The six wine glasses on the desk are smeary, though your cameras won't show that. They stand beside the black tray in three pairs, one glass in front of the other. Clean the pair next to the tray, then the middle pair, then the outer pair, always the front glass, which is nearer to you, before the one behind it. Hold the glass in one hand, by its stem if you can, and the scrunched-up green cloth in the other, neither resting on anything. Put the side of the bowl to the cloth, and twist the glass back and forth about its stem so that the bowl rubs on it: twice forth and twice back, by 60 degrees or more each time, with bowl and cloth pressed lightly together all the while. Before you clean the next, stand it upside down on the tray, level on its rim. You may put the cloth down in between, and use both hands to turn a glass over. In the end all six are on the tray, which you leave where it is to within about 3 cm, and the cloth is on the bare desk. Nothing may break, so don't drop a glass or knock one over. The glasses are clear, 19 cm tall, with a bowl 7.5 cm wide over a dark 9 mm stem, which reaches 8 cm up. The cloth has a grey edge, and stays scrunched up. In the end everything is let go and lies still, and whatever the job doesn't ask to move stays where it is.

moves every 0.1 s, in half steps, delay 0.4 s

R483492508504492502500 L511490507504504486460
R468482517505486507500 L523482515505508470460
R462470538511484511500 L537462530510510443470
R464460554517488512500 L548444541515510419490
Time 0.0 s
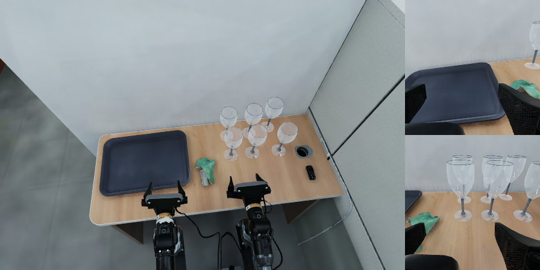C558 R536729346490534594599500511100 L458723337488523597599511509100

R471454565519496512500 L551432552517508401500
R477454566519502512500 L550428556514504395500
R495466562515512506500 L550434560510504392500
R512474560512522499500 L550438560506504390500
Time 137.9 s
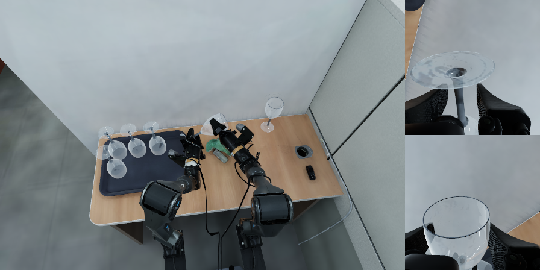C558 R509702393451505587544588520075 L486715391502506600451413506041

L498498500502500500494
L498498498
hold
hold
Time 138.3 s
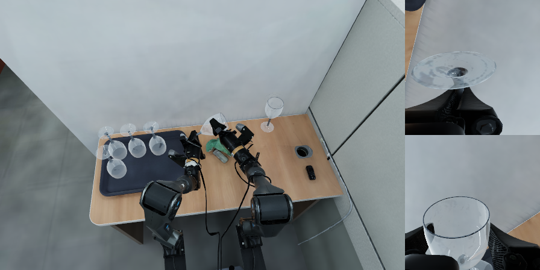C558 R509702393451505587544588520075 L486715391502506600451413506007

hold
R500500500500500500526
R500500502500500500526
R512500483500500498517
R526500467 L500492500
R537506442 L500492500
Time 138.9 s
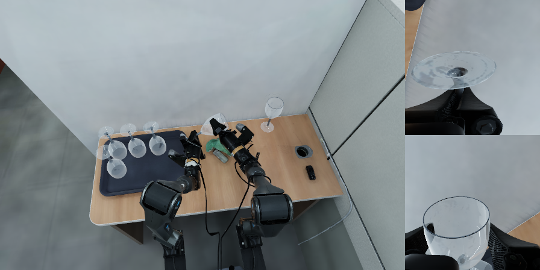C558 R509702393451505587544588520079 L486715391502506600451413506007

R539518424497498492500 L500492500
R529552421497498475500 L511482511507506513494
R521580422499496458500 L522470523511514525494
R514600447503492440500 L542450539523526549494
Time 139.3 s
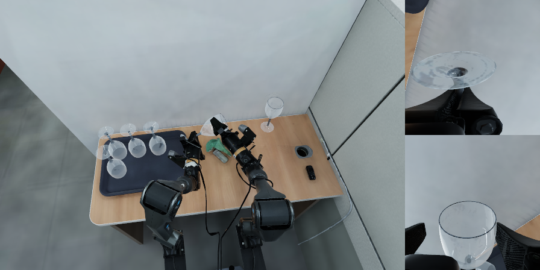C558 R511699390452502587542588521099 L486716391502507600451413507007

R509604471506486426500 L557436552531536566494
R510602505511478417500 L563434553538540579494
R511606529514472411500 L561438547541540585494
R515610548518466411500 L554452538543536589494
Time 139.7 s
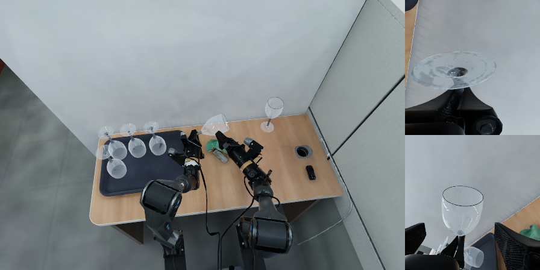C558 R516706377451508587552582522099 L487714392505503600459409505007

R516608558522462412500 L547462531544534591494
R516604556521460422500 L537478526546532592494
R515602550520460430500 L530488521546530592494
R512586536516466447500 L519502514546530592494
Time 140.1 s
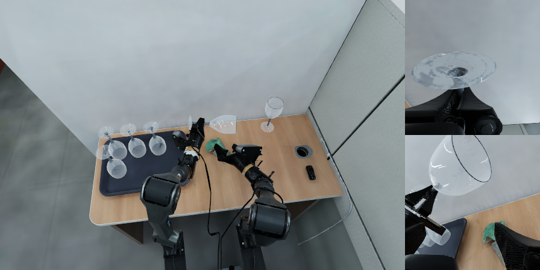C558 R518719377448522582575557532099 L495705400526492596494400493007

R509572525513472459500 L509510511546528592494
R507546513507484477500 L495524510546528592494
R504526504502492486500 L485536506546528592494
R504516500499496494500 L471546505543526589494
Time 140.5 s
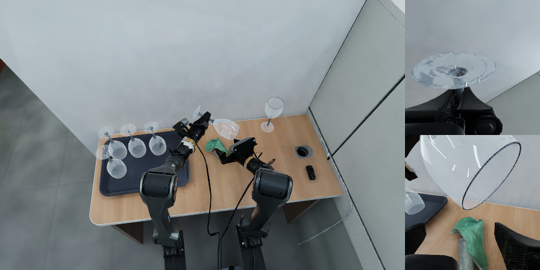C558 R520737386443538573581514556099 L502701404553489584543418462007

R504514500 L463550504539526585494
R504512500 L463542504531520566494
R502514498 L467534504523514551494
R502512498 L479518508513506528494
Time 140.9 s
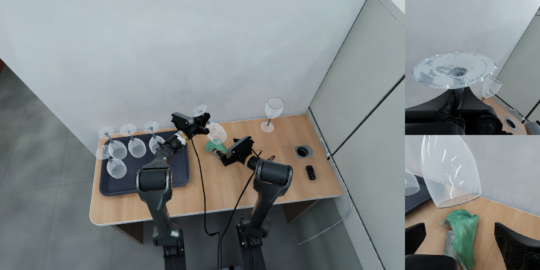C558 R521742389441541570577502563099 L501705405571500571565461435007

R504510498 L487506509507500513494
R504506500 L491498511
R502504500 L493494513
L493494513
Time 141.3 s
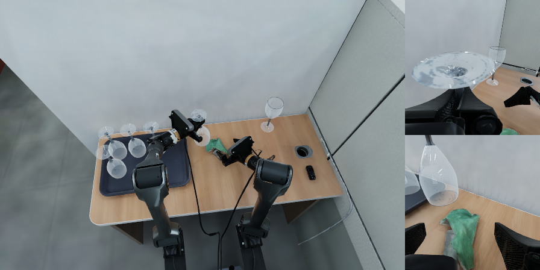C558 R521743389441542569577502564099 L496713404577516561563497422007

L493494513
L493496511
L493498509
L495498508
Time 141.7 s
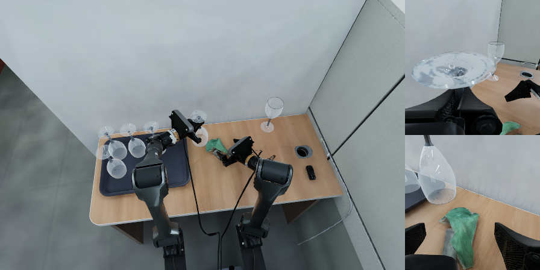C558 R521744389441542569576501565099 L495713404578518560561500421007

L498498504
hold
hold
hold
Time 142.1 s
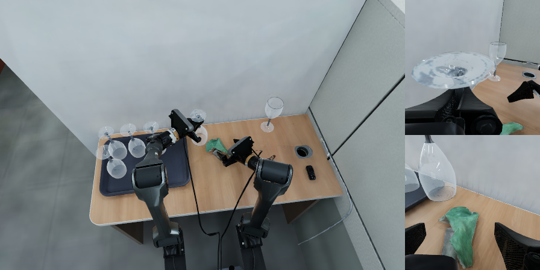C558 R521744389441543569576501564099 L495713405577518561562501422007

hold
R500520504494500495492
R497540508487500489492
R494562513480500482485
R492574515476500479485
R494564513478500481485
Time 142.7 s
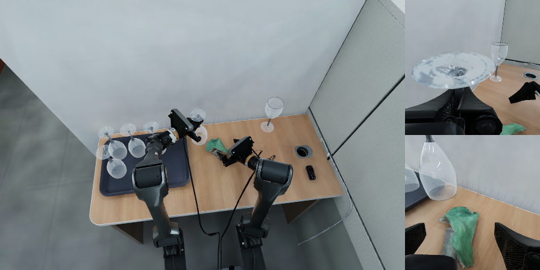C558 R521744389441543569576501564098 L494713405576518562563501423007

R497550510481502486485
R499526506491502493486
R498512504494502497492
R498502504
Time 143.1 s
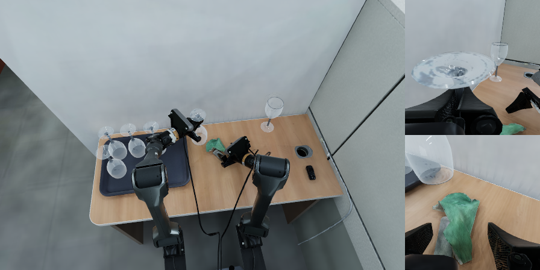C558 R521754390446556563576500565077 L494713405576518562563501423007

R498498504
R498498502
hold
hold
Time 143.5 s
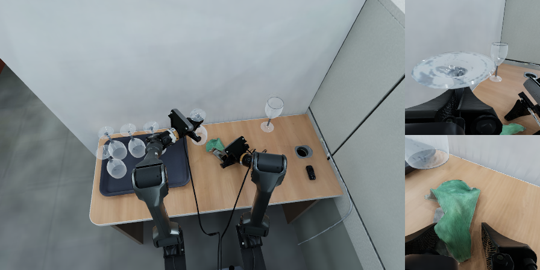C558 R521759390449562559576500565061 L494713405576518562563501423007

hold
hold
hold
R500498502502500500460
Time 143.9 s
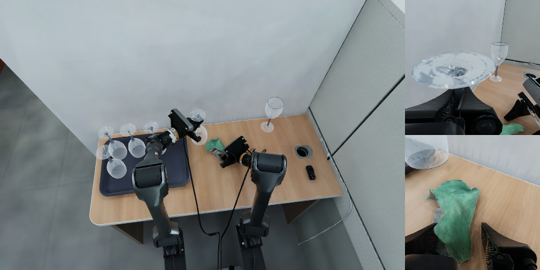C558 R520759391449562559576501565061 L494713405576518562563501423007

R500498502502500500460
R500498500502500500460
R500498500500500500470
R498500498500498500472
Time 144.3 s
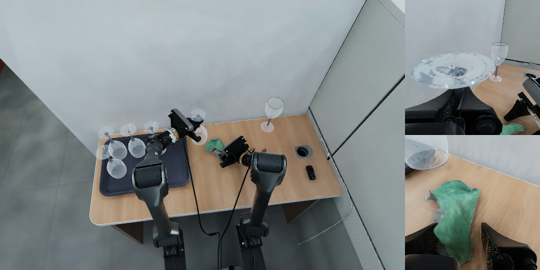C558 R520759391449562559576501565054 L494713405576518562563501423007

R498500498500498500473
R500480500502498500473
R502462500
R523468507506492497490
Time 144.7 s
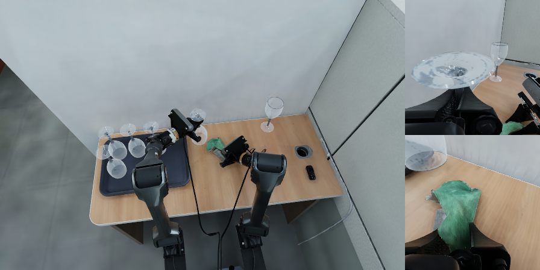C558 R520759391449562560577501564028 L494713405576518562563501423007

R545482513511488493490
R551494514519480496490
R539496510522474504490
R496478498520466518490
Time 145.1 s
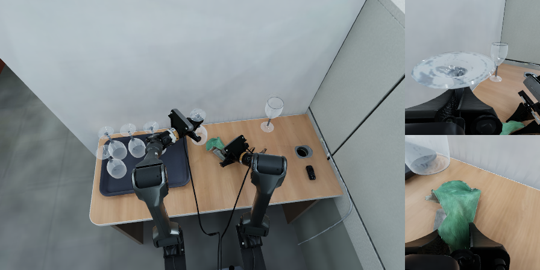C558 R520757391449562560576501565027 L494713405576518562563501423007

R461458488517460532490
R450452482510466533490
R452456481505472529490
R473474485502486518490
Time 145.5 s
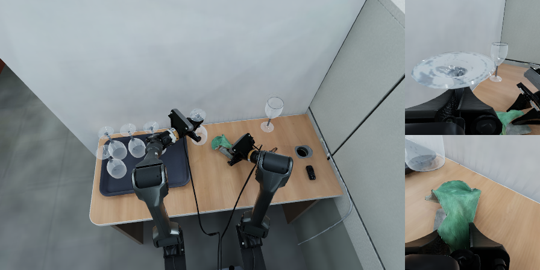C558 R527755393443557559569495572027 L494713405576518562563501423007

R489486493501492510490
R496494496499498506490
hold
hold
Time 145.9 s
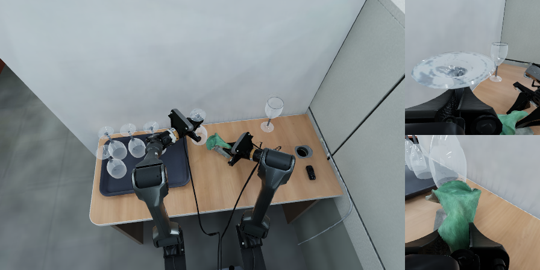C558 R520749391426543551556499583027 L494713405576518562563501423007

hold
hold
hold
hold
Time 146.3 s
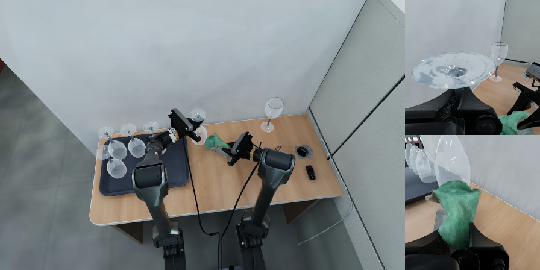C558 R519748391424542550555500584026 L494713405576518562563501423007

hold
hold
R487500507
R477500512500498502490
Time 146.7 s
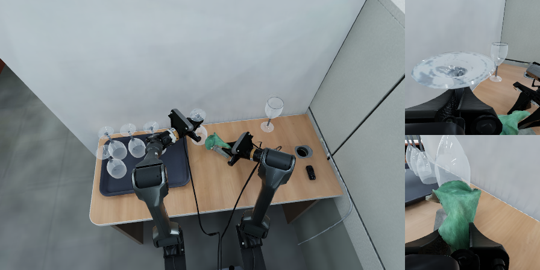C558 R519747391423541550555500584026 L494713405576518562563501423007

R472498517
R470496521
R480496518 L498500502500488498494
R489498513 L496500504498476498494
R495498510 L493500505498452496494
R497500510 L493500507498434496494
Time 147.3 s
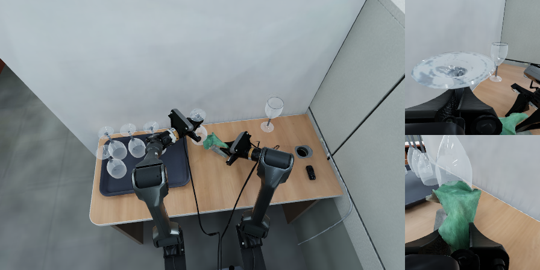C558 R517748392422540548553502584026 L494713405576518563563501423007

R497500508 L491500507498426496494
R497498508 L491498507499426494494
R495498506 L493496505499432494494
R496498502 L494494501498438496494
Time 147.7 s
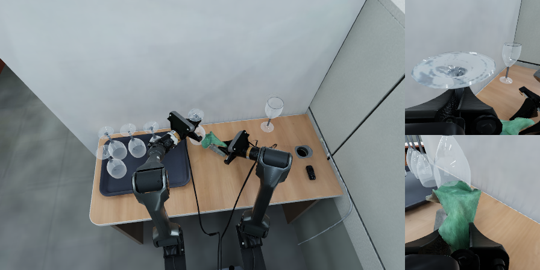C558 R515747393422540549554502584026 L492713406563518576577501436007

L496494500500438496494
R496498500 L498494498500436496494
R496498500 L500492498501430494494
R496498498 L504492498501426494494
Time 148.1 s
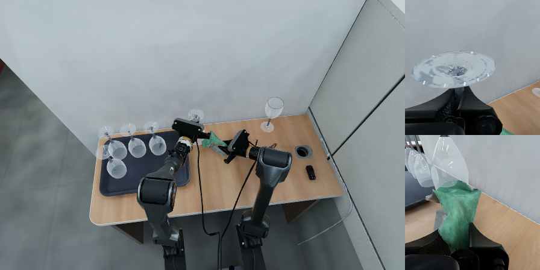C558 R515747394423540550555502584026 L490714407527518595596501472007

R496498498 L512492497501438494494
L517496494501454494494
L526496497502490496494
L534496502502518496494
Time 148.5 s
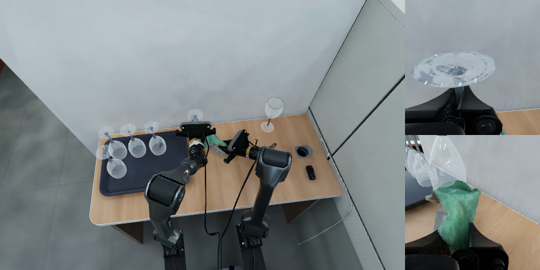C558 R515748394423541550555501584026 L487713407489518598599501511007

L546496505504554496494
L552496504502578496494
L552498502502586496494
L551498498500584500494
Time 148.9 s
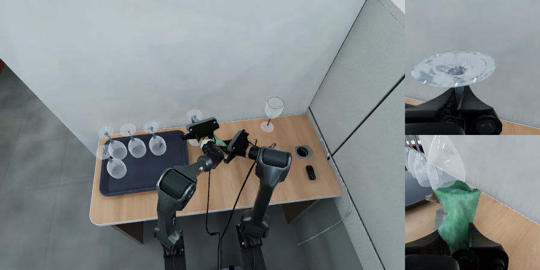C558 R515748394423541549555501584026 L486713406464518592593502536007

L549500493498580500493
L547504489496576500493
L544506487496576500493
L540508482494578501493
